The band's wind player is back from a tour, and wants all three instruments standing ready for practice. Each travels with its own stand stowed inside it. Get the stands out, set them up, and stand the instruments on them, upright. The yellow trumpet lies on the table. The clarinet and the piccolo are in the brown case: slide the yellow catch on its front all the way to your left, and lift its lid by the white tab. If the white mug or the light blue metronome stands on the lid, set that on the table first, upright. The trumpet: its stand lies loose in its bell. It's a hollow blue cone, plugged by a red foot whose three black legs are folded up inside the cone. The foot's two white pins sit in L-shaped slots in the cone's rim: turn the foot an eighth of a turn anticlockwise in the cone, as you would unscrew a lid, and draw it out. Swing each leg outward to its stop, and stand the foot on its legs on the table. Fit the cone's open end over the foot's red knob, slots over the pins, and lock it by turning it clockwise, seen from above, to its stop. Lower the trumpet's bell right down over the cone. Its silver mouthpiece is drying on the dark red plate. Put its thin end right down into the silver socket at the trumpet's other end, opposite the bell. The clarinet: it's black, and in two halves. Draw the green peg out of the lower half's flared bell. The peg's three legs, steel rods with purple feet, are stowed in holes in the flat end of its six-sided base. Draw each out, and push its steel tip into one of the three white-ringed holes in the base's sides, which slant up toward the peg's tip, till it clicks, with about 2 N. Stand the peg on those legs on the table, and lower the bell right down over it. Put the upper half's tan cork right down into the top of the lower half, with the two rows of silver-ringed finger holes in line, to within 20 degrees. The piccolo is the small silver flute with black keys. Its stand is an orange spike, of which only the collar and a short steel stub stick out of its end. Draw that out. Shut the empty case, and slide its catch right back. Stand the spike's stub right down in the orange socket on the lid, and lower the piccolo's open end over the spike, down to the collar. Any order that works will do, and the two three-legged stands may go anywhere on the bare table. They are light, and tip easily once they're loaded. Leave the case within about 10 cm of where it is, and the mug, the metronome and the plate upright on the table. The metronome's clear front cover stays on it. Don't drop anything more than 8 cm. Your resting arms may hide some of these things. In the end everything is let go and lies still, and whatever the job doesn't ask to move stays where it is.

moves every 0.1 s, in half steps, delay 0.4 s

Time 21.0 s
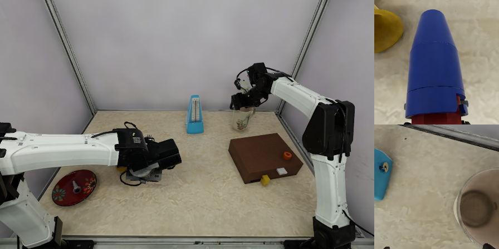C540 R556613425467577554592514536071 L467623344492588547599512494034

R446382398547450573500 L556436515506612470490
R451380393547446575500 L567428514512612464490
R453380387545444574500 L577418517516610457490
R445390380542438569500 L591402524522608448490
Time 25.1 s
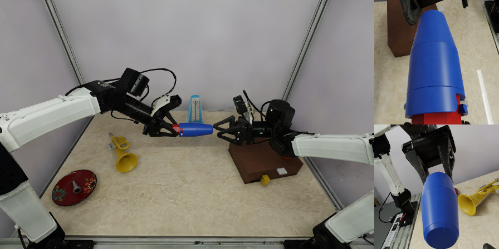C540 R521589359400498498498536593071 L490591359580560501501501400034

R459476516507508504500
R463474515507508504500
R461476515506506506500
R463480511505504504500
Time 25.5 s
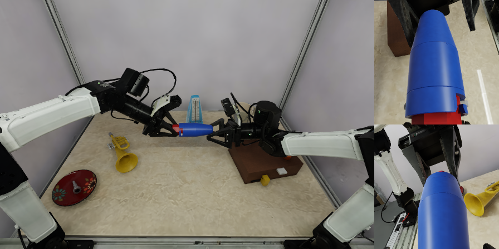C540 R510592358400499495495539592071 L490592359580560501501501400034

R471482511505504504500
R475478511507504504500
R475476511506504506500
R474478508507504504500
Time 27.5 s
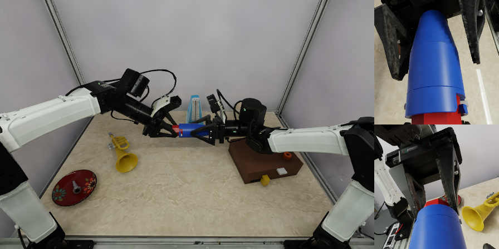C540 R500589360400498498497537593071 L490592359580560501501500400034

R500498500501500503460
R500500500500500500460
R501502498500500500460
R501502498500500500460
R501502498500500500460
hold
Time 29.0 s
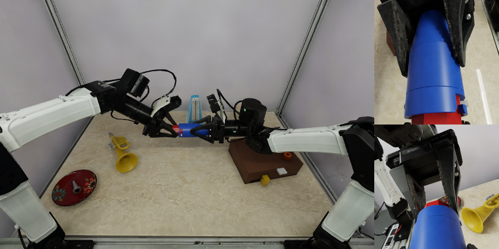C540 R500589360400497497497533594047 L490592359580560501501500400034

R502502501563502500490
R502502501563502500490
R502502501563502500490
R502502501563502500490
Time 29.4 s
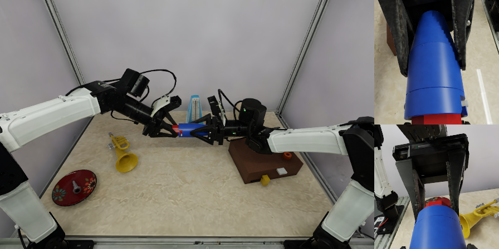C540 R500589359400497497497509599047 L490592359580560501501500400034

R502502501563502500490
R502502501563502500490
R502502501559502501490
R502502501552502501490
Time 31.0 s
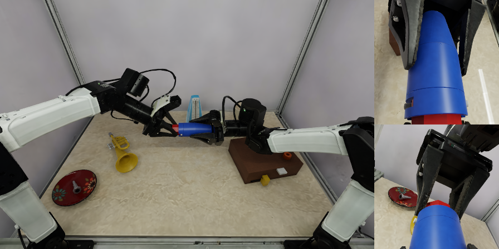C540 R500590358400498496497455589047 L490592359580560502501501400034

R549486487506498502490 L467490491509508499490
R548492482504496501490 L473498493508508501490
R543490478 L478500497508506501490
R535484478 L485498501511504499490
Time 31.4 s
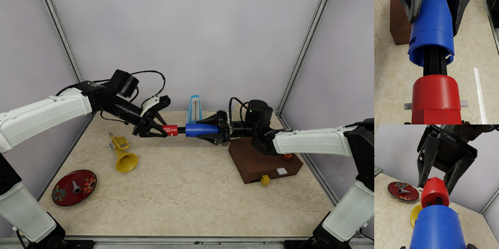C540 R506592360400499499500456590047 L481593360580560502505496400034

R524482472504494501490 L492496499511506499490
R516484472504494501490 L496496501511506499490
R509488472 L495496503511504499490
R508492471 L496496505511504499490
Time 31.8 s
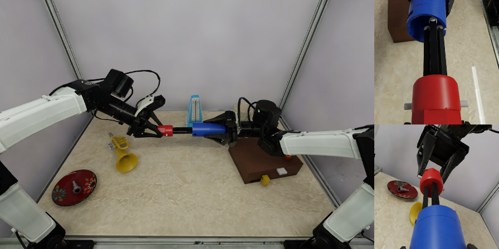C540 R512591359400498500501455589047 L478592358580560500503496400034

R508490471 L496496505509502499490
R505492472 L496498505506502500490
R504496476 L497498503
R504504482495496496490
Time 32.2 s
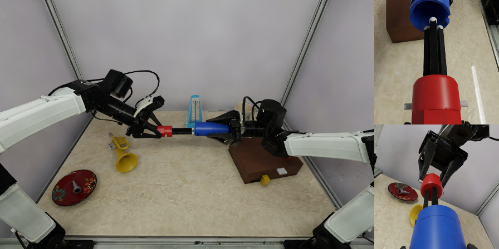C540 R513589357400497499500454589047 L477592358580560499502497400034

R504508487496498494490
R504508487496498494490
R504506487495498496490
R504504489
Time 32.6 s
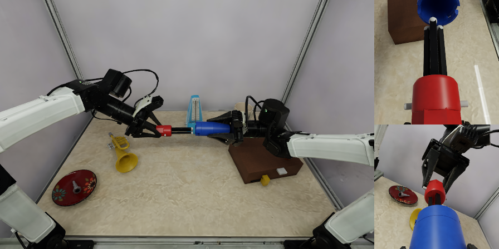C540 R513587355400496498500452588047 L477592358580560500500500400034

R503504492
R501504496
hold
hold
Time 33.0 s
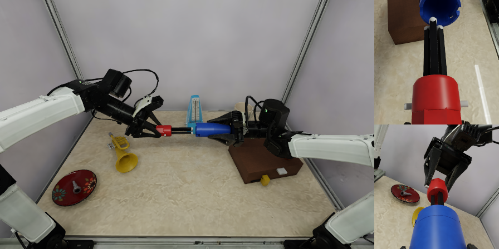C540 R514587354400498498499453589047 L477592358580560500500500400034

hold
hold
hold
R501492509
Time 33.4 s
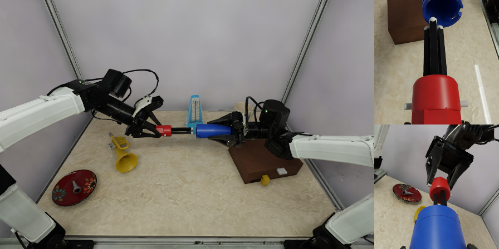C540 R514588354400498498499455589047 L477592358580560500500500400034

R503486518501498498490
R503482522
R501476528
R500478525
R501488523
R500498519
R500498519
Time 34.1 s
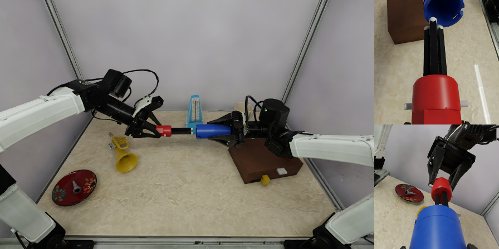C540 R514586354400499496497455589047 L477592358580560500500500400034

R489498515
R477498507
R470494501
R468490502
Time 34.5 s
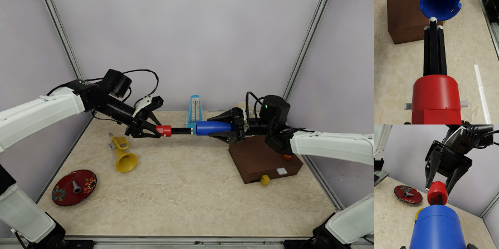C540 R514585355400499496497455589047 L477592358580560500500500400034

R466476501
R469466504
R468452506
R467438504
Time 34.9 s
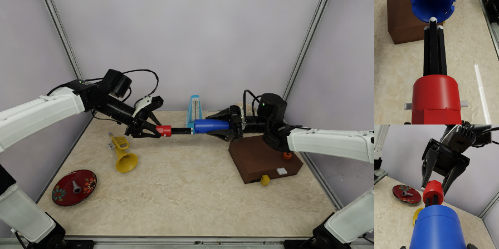C540 R512585356400499495496455589047 L477592358580560500500500400034

R458436505
R451444503
R448462504497504497490
R448478504495504496490
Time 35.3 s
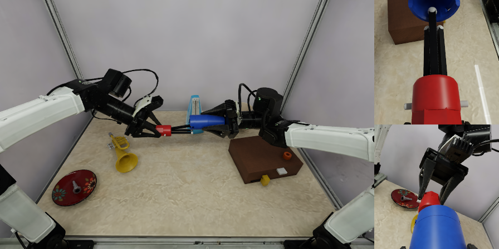C540 R508578356400499494496454589047 L477592358580560500500500400034

R465494505495506496490
R477502505497506497490
R517518506499506497490
R546526507
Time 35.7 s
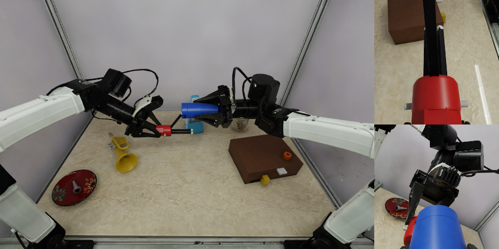C540 R501569356400499494495453588047 L477592358580560500500500400034

R551526504
R568530497
R573518484507498504490
R561508476510496508490
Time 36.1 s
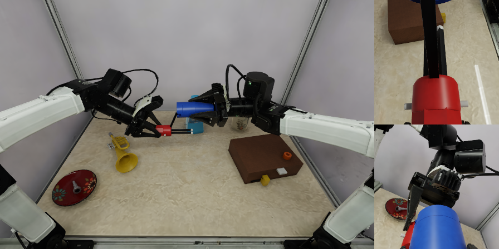C540 R500570357400501495495455589047 L477592358580560500500500400034

R546520469510496508490
R528530465511496506490
R520534465509496505490
R511530468509496505490
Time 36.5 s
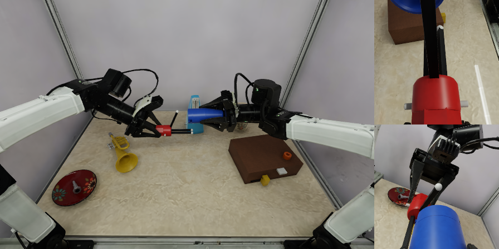C540 R510578359400503498497458591047 L477592358580560500500500400034

R506520470511496506490
R502516469511496506490
R501514471511498506490
R499512470510498508490
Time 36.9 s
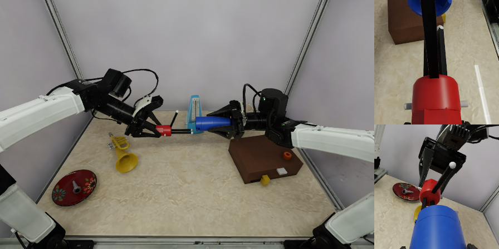C540 R514584357400503498497459591047 L477592358580560500500500400034

R498504474508498507490
R499502477509498505490
R500502481507500504490
R499510478505500504490
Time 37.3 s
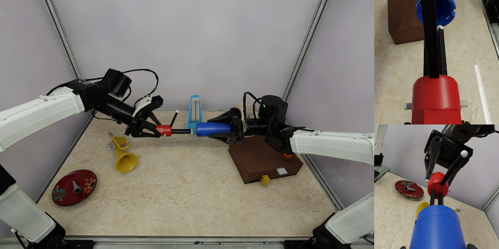C540 R514589355400502497496457590047 L477592358580560500500500400034

R499514478
R498508480505500504490
R499502485505500504490
R500500487505502504490
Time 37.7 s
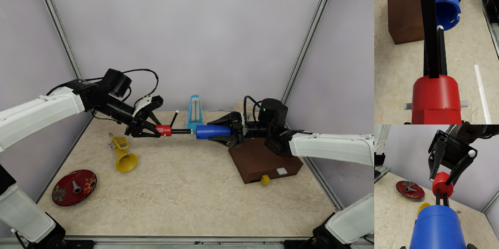C540 R514590354400501496496456590047 L477592358580560500500500400034

R500500487
R500502487
R500502487
R499498489
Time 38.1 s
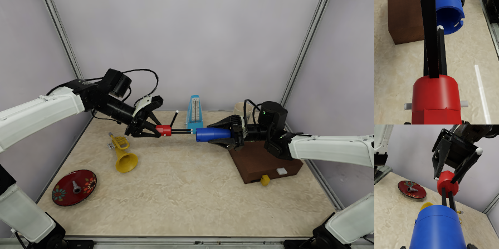C540 R514591353400501496496455589047 L477592358580560500500500400034

R499492496
R501490498
R502494501
hold
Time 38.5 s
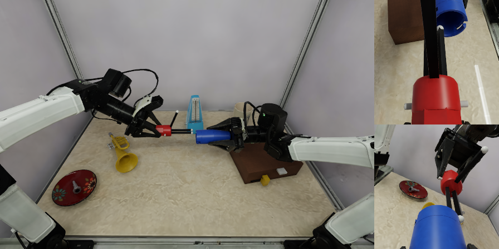C540 R514592351400501495495455589047 L477592358580560500500500400034

R499504502
R499504502
R499504502
R500504500
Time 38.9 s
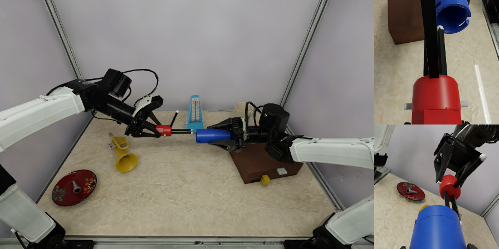C540 R514591351400499496497453588047 L477592358580560500500500400034

R500504500
R500504500
R500504500
R500504500
R500504500
R500504500
R500504500
R500504500
R500504500
hold
R493504502
R488504504
R480504504
R473504504
R471504499
R470502494
R472508484
R468518470
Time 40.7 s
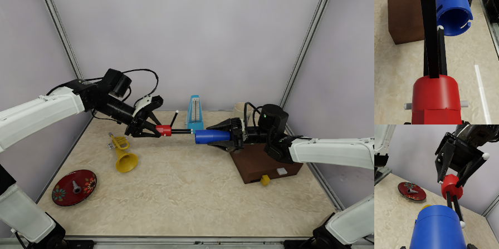C540 R513592350400500496496454589047 L477592358580560500500500400034

R463526454505496504490 L505498497
R458526444505494504490 L509494497
R449516445509496505490 L515490494503506492490
R444504458510500508490 L516490491503506492490
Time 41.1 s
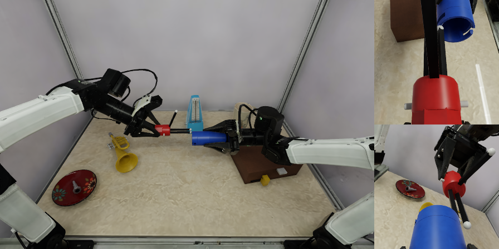C540 R510594350400501500499455589047 L475593359579562502503499400034

R451496482511506510490 L512492489500506494490
R457494496509508509490 L506496489
R473490510509510509490 L499500491
R486488516508510507490 L498502493
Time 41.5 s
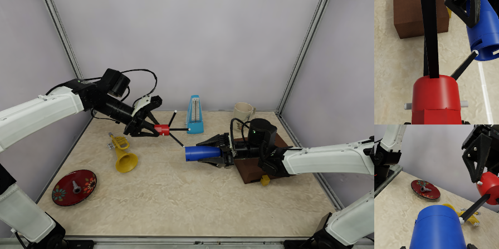C540 R503601338400504493492457590047 L476592360579561503503502400034

R520476530508508507490 L495504496
R550468540508508507490 L495506496
R553468537508506507490 L495506496
R569462540510504508490 L494506498
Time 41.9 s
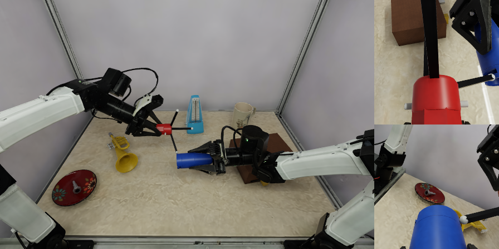C540 R498603336400503494493456590047 L477591359581559502501502400034

R571454534511500510490 L494508498
R558460522512496508490 L494508498
R546460532511494506490 L494508500
R528466535507490504490 L496506501
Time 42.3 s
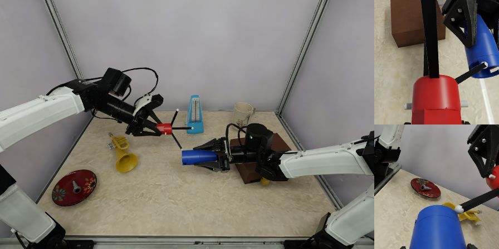C540 R504603341400504497496457590047 L477591359581559501500502400034

R516472533506490502490 L497504503
R508468540508492503490 L496502505
R500474538506492502490 L498500506
R496478537506492502490 L498498506
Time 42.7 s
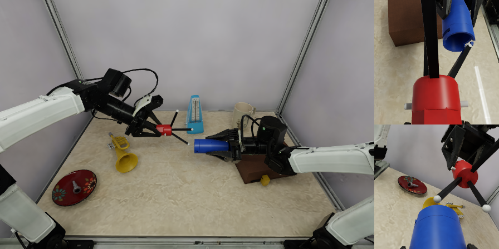C540 R513598347400502500499456590047 L477592358580559500500499400034

R497480535506494502490 L499498504
R498480531506496502490 L499498504
R499480521506496502490
R499480521506496502490
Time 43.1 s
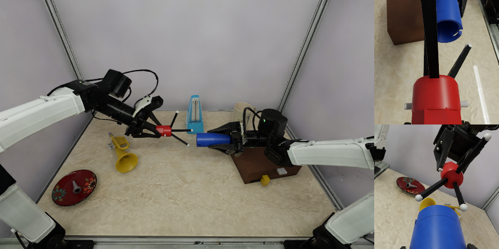C540 R514596353400501499499455589047 L477592358580560500500499400034

R499482523506496502490
R499482527506496502490
R499482529506496502490
R499484521506496502490
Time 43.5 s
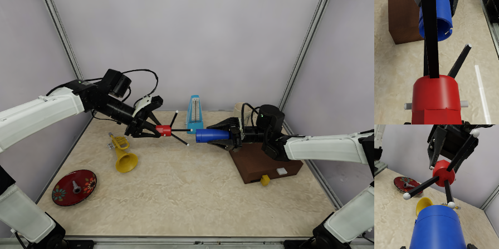C540 R514595356400501498498456590047 L477592358580560501501500400034

R499484515506496502490
R499486508506496502490
R499486508506496502490
R499486510508498503490
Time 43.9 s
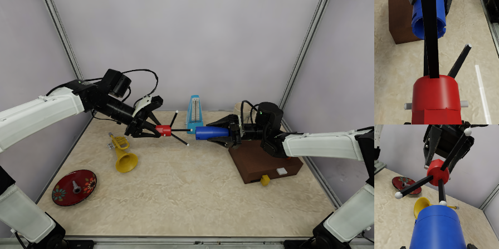C540 R514594359400501498498456590047 L476592358580560501501500400034

R499486510508498503490
R499488508506498502490
R501492504
R501496503
